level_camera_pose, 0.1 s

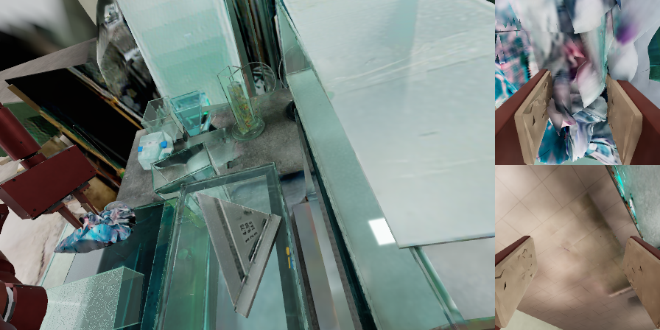R 349 191 -164, 22 97 -6, 51 -6 86, 54. L -458 354 238, 12 93 -36, 22 33 92, 29. Base. Head 34 54. Camera 679, -20 74 64, 97 26 0
R587548209522597494551494586054 L386589310512593464522533592029 B500500500 E500500

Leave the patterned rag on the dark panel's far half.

R587548209522597493551494586053 L386589310512593465521532592000
